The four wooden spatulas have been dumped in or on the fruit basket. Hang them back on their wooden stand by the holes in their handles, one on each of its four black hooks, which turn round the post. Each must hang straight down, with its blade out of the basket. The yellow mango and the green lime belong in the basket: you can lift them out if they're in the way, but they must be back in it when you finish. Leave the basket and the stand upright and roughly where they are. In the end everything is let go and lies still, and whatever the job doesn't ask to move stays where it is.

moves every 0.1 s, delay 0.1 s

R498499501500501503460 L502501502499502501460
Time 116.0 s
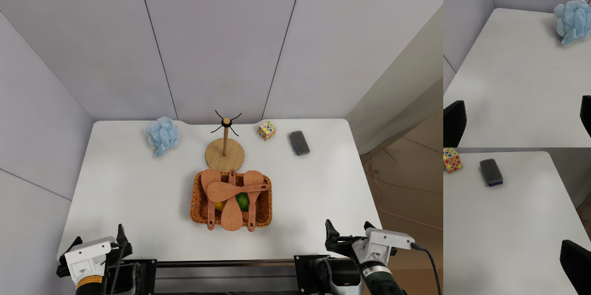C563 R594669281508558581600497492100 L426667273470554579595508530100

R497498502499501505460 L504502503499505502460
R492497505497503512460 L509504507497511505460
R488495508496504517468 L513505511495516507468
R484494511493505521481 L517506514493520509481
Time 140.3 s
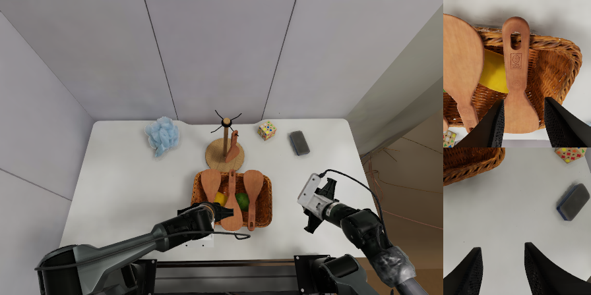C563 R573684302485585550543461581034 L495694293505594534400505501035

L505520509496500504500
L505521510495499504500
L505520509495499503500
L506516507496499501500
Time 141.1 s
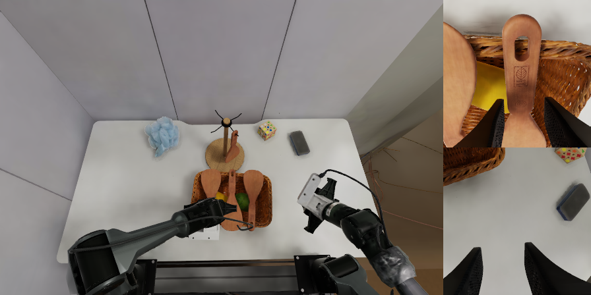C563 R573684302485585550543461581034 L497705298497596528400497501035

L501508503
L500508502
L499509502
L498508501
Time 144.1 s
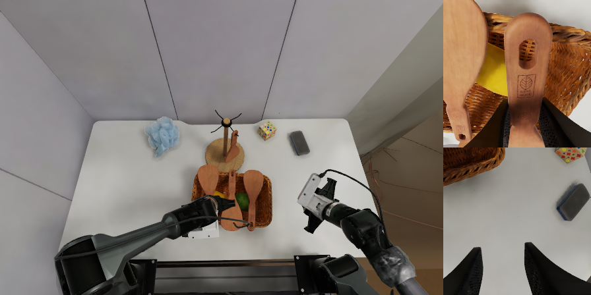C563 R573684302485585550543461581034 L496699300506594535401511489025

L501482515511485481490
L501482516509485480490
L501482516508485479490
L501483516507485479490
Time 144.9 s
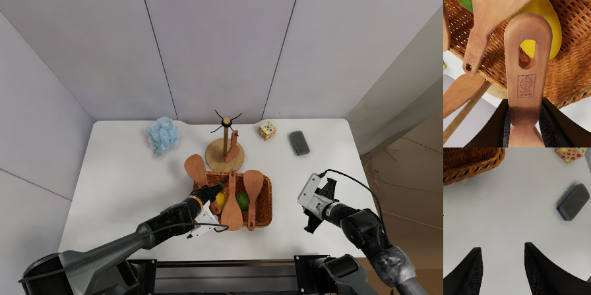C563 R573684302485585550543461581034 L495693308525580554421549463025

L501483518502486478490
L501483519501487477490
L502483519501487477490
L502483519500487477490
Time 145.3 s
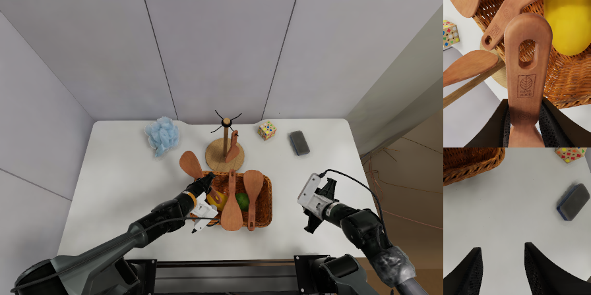C563 R573684302485585550543461581034 L494689315534572560445567451025

L502483519499488477490
L501484519498488477490
L501484519497489477490
L501485519496488476490
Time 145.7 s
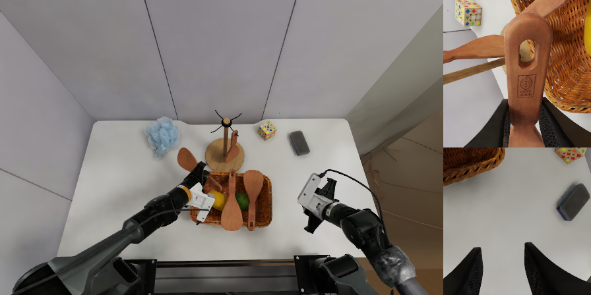C563 R573684302485585550543461581034 L494685321540564565469577444025

L501487520494489476490
L501488521493489476490
L501488521492490476490
L501488520491492477490
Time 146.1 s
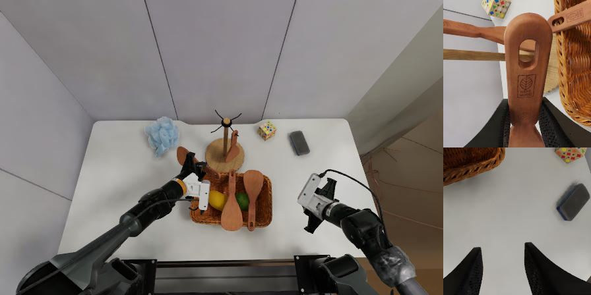C563 R573684302485585550543461581034 L492683328546558567497577436025

L502485521491493477490
L503484522491494476490
L503484522490494477490
L502484522490495477490
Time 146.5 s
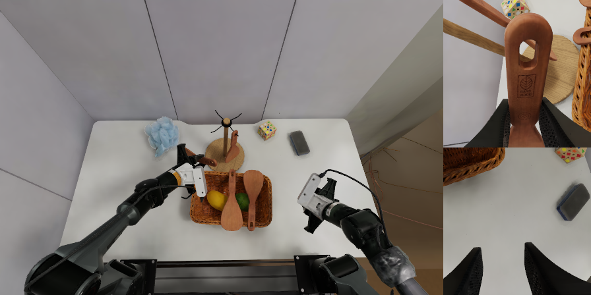C563 R573684302485585550543461581034 L491681335553553566522567429025

L502484522489495477490
L501484521488496478490
L502484521487497478490
L501484521486498479490
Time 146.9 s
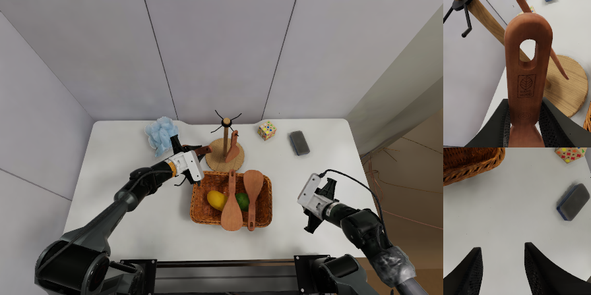C563 R573684302485585550543461581034 L490678342560548563542549423025

L501484521486499479490
L501485520486500480490
L501485517487501482490
L501487513489502486490
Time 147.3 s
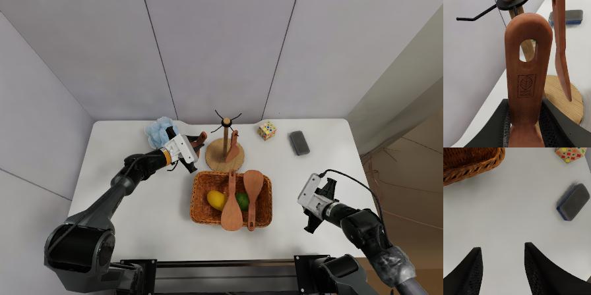C563 R573684302485585550543461581034 L489675349569544558552526418025

L502488510491502489490
L502489509492502491490
L502489508493502492490
L501490508493502492490
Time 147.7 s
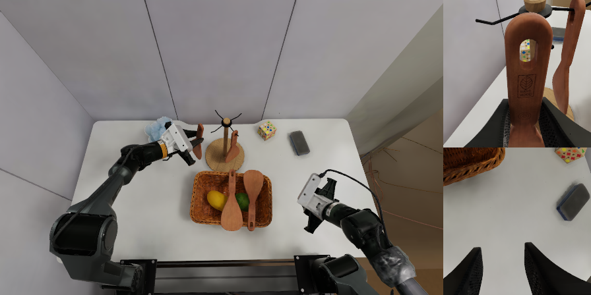C563 R573684302485585550543461581034 L489673352574542553553513416025

L501491506495502494490
L501491506496502494490
L501490507496502495490
L501491505497501496490
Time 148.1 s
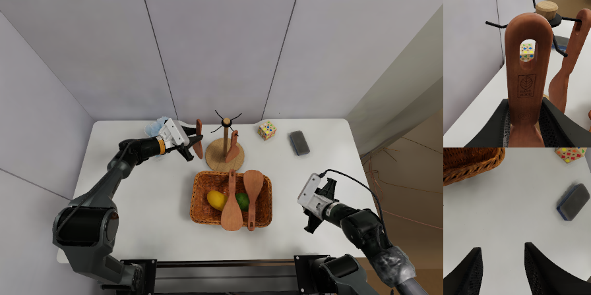C563 R573684302485585550543461581034 L488672354577540549553502415025

L501492503499501497490
L502493501
L502493501
L502493501
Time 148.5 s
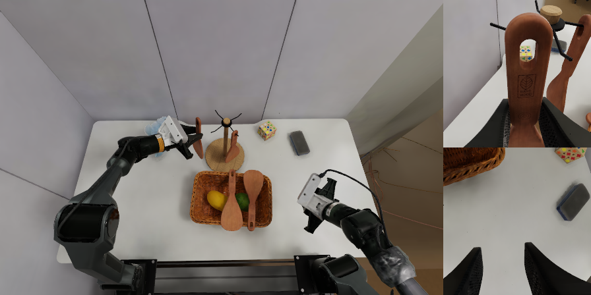C563 R573684302485585550543461581034 L488672355578540548553500415025

L502493502
L501494501
L501496501
L500498500
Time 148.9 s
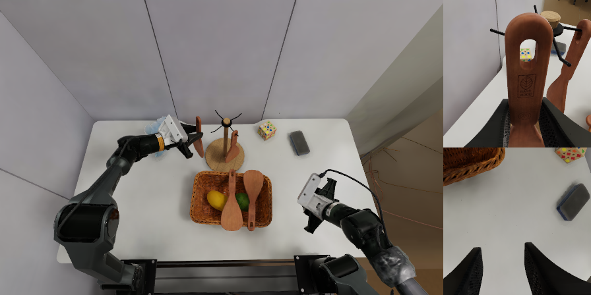C563 R573684302485585550543461581034 L489670355579539548552500415025

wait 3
L503501497
L507502494501498499490
L513506488502497497490
L517508485503496497490
L517508485503496497490
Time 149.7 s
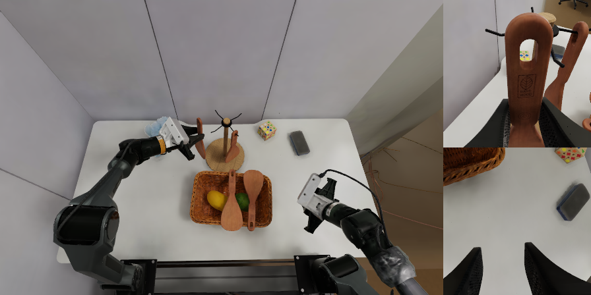C563 R573684302485585550543461581034 L491671353579536550554499416025

L510505490503497499490
L507505493503497499490
L506507494502497500490
L506509494502498500490
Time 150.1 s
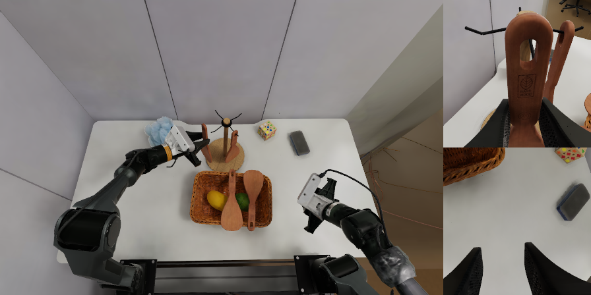C563 R573684302485585550543461581034 L495673350578532553557499418025

L506509493
L505508493501499500490
L504509495
L503511496
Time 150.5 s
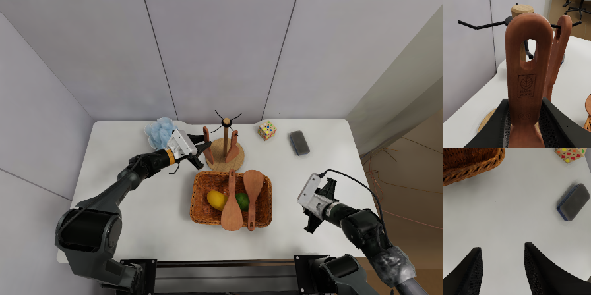C563 R573684302485585550543461581034 L496675348578531555558499418025

L502511497
L503510497
L503507496
L503505496
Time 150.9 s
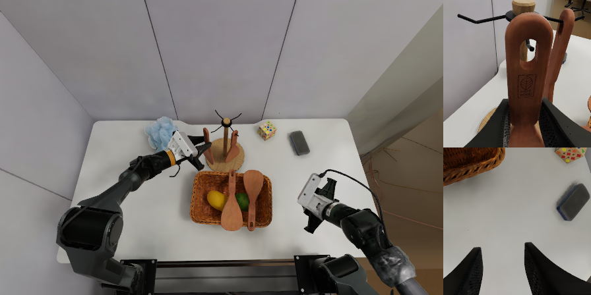C563 R573684302485585550543461581034 L496676349577531556559500419025

L503505496
L503505496
L502504497
L501503498
hold
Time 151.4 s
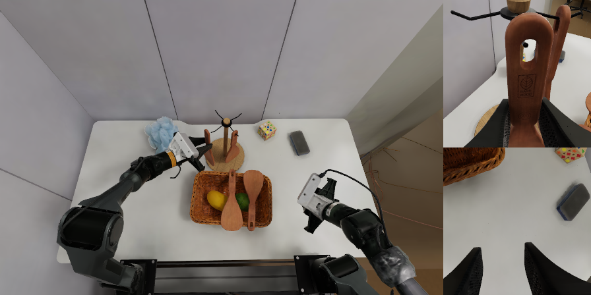C563 R573684302485585550543461581034 L496677348577532555558500418025

hold
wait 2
L502500502
L504500503
L508502507
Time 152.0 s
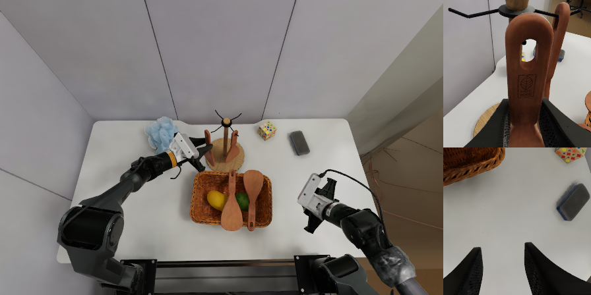C563 R573684302485585550543461581034 L497678347578532554557499418025

L510501510
L509500511
L507501509
L506501509
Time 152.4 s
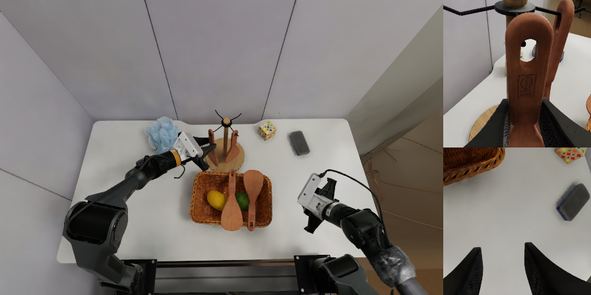C563 R573684302485585550543461581034 L500679349578532554557499418025

L506502508
L505502508
L503501507
L502501506
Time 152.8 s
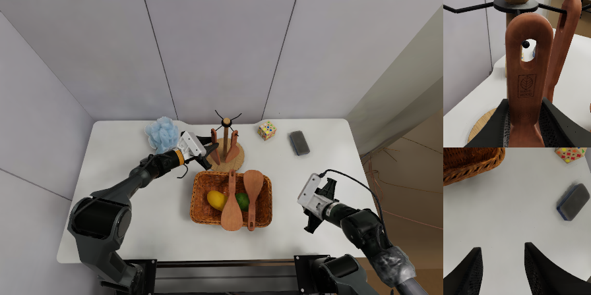C563 R573684302485585550543461581034 L502681351578532554557499418025

L502502505
L501501505
L500501504
L499501503
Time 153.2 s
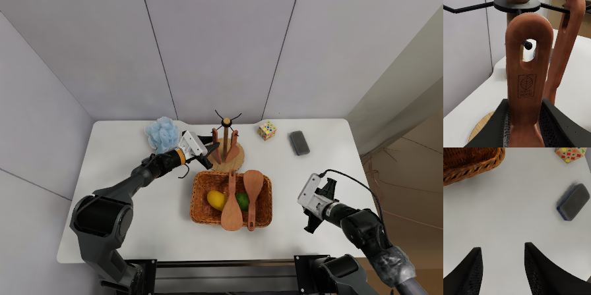C563 R573684302485585550543461581034 L503681351578531554557499418025

L499500503
L499500503
L499500503
L499500503
L499500502
hold
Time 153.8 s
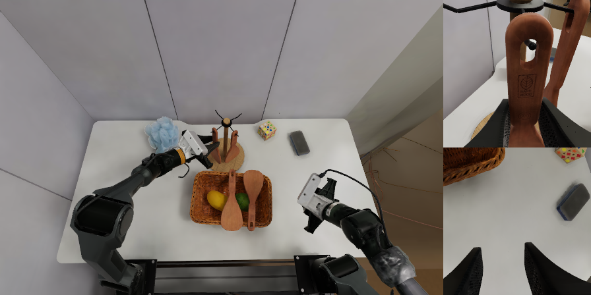C563 R573684302485585550543461581034 L503681352577532555558500418025

hold
hold
R498500500500498498500 L500500500501500500514
R496501499500495497500 L500500499501500500511
R491502498499489495500 L497498497500500500508
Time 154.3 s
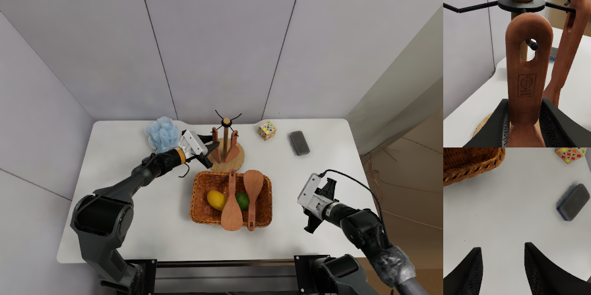C563 R572684302484585550542460582034 L502681352577532555558500418035

R488503498499484492500 L493496495
R485504498499479490500 L485492492501498500500
R484506497498477489500 L478487491502497501500
R483507497498476488500 L474482498506492503500
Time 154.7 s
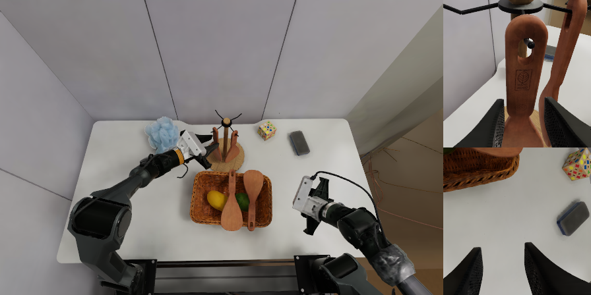C563 R568684301482586547526458587034 L500680351576532556559501419035

R483507497498476487500 L474479506509489506500
R483507497498476487500 L476477513511485509500
R484507497498476487500 L476476518511482510500
R484507497499476488500 L480474517510481512500
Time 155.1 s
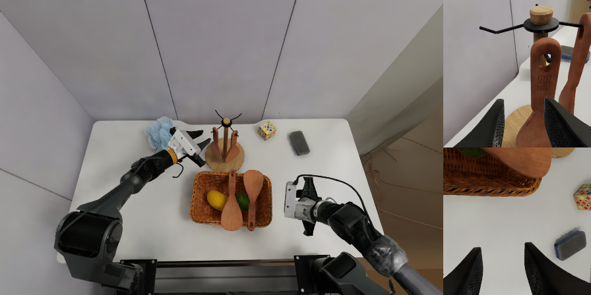C563 R562685299481589540495458591034 L492672354564531570569516429035

R483507497499476488500 L485472515509481513500
R483507497499476488500 L491468512504482514500
R483507497499476487500 L495466509500483514500
R483507496500476487500 L501468503495485512500
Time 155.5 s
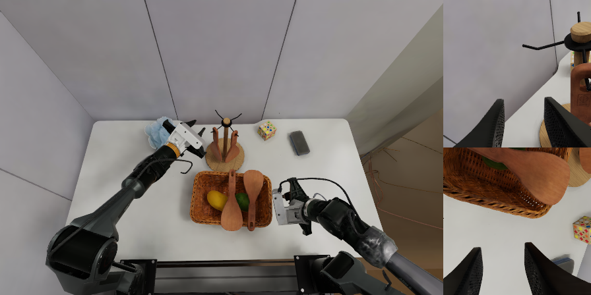C563 R556687298481592534467461586034 L489663359544536583577532445035

R489506497500484491500 L502480499495491507500
R496504499500491494500 L500491497496495503500
R500503500499496497500 L500498497
R500503500499498497500 L499498499
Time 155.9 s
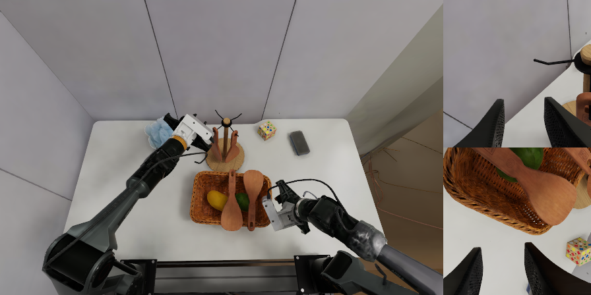C563 R553688297483593532454463581034 L489660359534543584579535450035

R500503500499498498500 L500495499
R500503499 L500495499
R501503500 L500496499
L501496499
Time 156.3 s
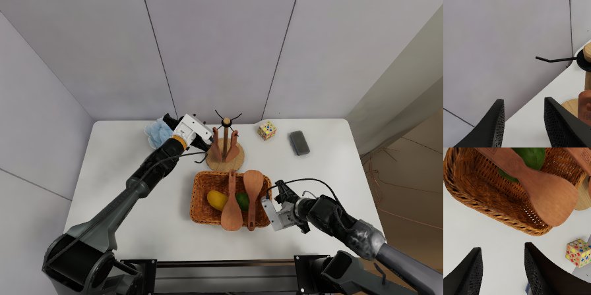C563 R553688297483593532452464580034 L489659359534542584579535450035

L501498500
hold
hold
hold
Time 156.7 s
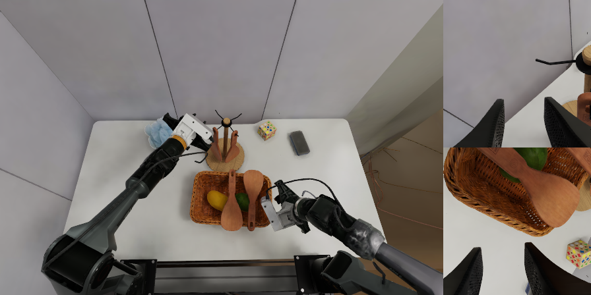C563 R553689297484594531451465580034 L489659359534542584579535450035

R498500499500498499500 L502495498499500501466
R496501499500496498500 L504491497497500502466
R492502498500491495500 L509484494492502503481
R489502498501486493500 L512479492487504504500
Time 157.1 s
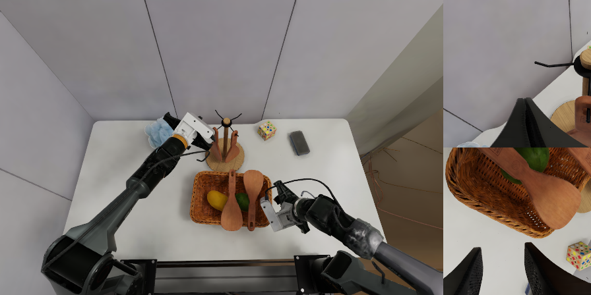C563 R552689297484594530448466578034 L490656359533545583579535450000

R486502498501482492500 L515483489483508502500
R485503498501480491500 L516490487481512501500
R484503498501479491500 L514502489481515500500
R483503497502479491500 L510510492482516498500
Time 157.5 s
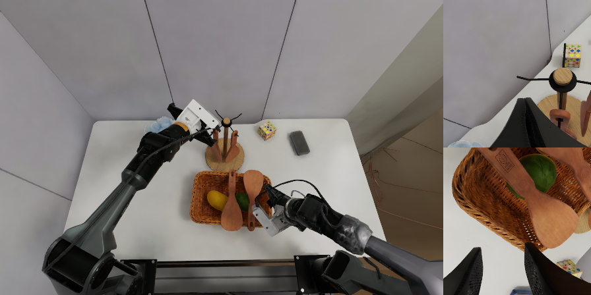C563 R548691296487595527430471565034 L496648355542558570572525436000

R483503497502479491500 L508514494484517496500
R483503497502479491500 L508514495486518495500
R483503498502478491500 L508514495488518493500
R483503498502478490500 L507513495490517493500
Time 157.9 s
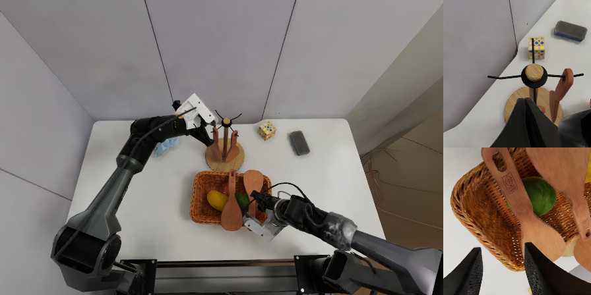C563 R542692295490596526414478546034 L499651353558564550559510420000

R484503498502479491500 L504511497493513494500
R485502498502482492500 L502509498495509495500
R489502498502485493500 L500507500496505497500
R491501498501488494500 L499506501497502498500
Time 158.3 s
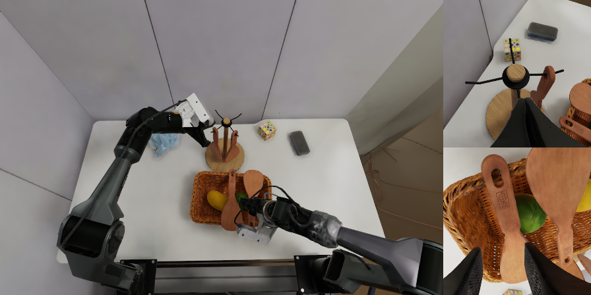C563 R536693294492596526405485527034 L501652351567563539549502413000

R492501499501489495500 L498505502
R492501499501490495500 L498505502
R493501499502491496500 L498506502
R494500499502492496500 L497506502
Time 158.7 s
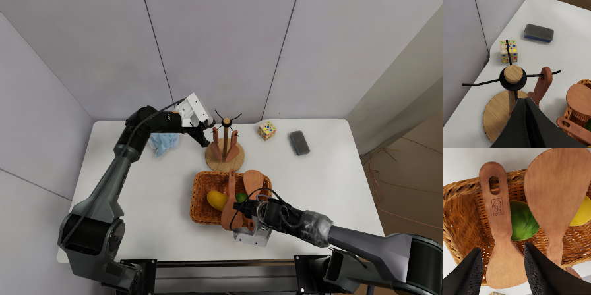C563 R533694293494596526402489516034 L501653351568563538548501413000

R495500500501492497500 L498505502
R497499500501494498500 L498503501
R499499500501497498500 L499502500
hold
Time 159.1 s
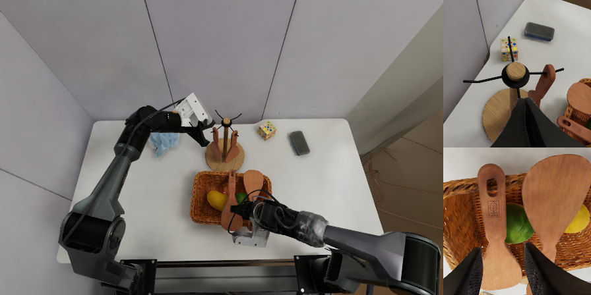C563 R532694293494596526401491510034 L500654352568563538549500413000

hold
hold
hold
R501506503499500498500 L504502508
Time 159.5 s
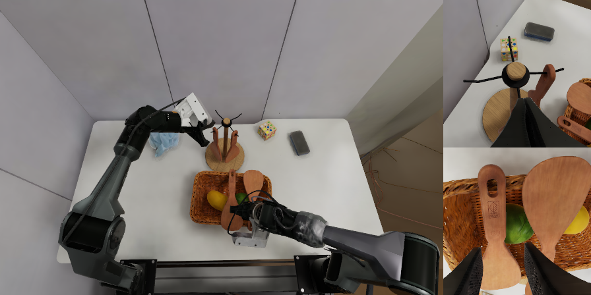C563 R532694293495596526401492509034 L500654352568563538549500413000

R502513506497501497500 L509503516
R503522509496502496500 L515503527
R504527511495502495500 L519503533
R502525510495502497500 L519504530
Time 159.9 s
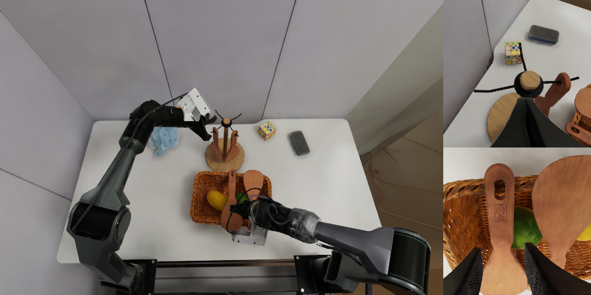C563 R534700295502597523401500510034 L503655360568562538549500413000

R500521508497502499500 L519505530
R498517507 L520506532
R498514505 L518505528
R499512503 L514513521
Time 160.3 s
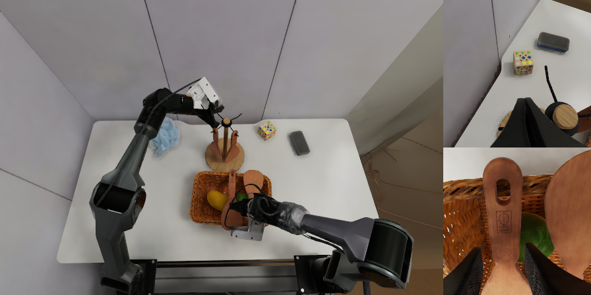C563 R534706297504598521401502511034 L509657372568562538549499413000

R501511502 L511521515
R503509501 L507528508
R503506500 L504530504
R503505500 L496521498502497501500
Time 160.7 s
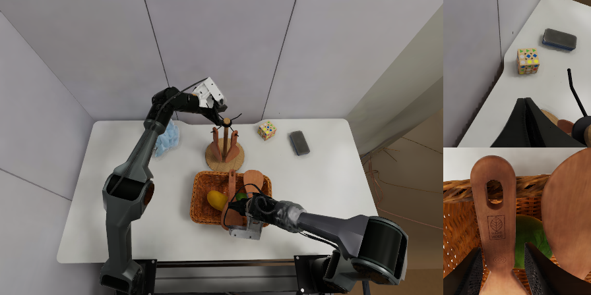C563 R533708298503598520401501511034 L510666375568564537549498413000

R503504500 L490512494502494500500
R503504500 L485508490501487501500
R504504500 L482507490501482501500
R503503500 L482507489500478502500
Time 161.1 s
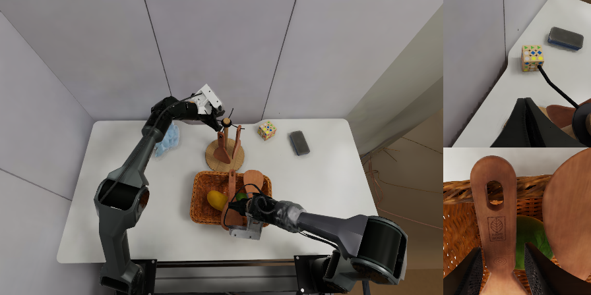C563 R534708298503598520401501511034 L507667372564562545558499419000

R502501500 L482507487500476502500
L485506485500476502500
L487506482500477502500
L490507480500483503500
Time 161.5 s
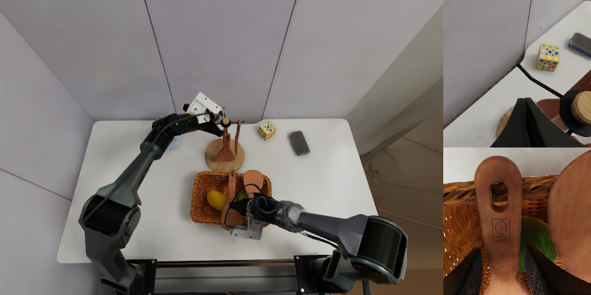C563 R534709298503598520401501512034 L503667367550562560578499437000

L493507477500489503500
L498508476500495503500
L502508475499498502500
L507509475
